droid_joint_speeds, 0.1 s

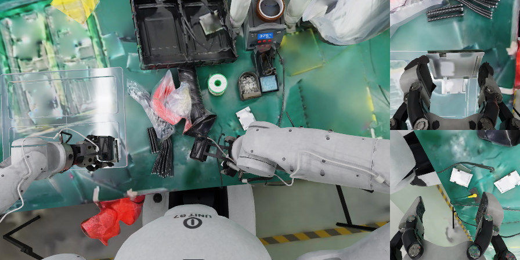R joints 46 -60 -49 -130 26 1 44, 225 -96 205, -15 18 -97, 93 -30 -20, 88. L joints 72 2 -42 -119 58 -41 -6, 241 286 129, 4 -52 -85, -100 -6 0, 71. Camera 287 -13 977, 3 2 -100, -1 -100 -2

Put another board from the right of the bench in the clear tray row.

[-0.02, -0.38, 0.18, -0.19, -0.31, 0.44, 0.15, 0.26, 0.01, 0.00, -0.01, 0.04, 0.07, -0.04, -0.45, 0.74]
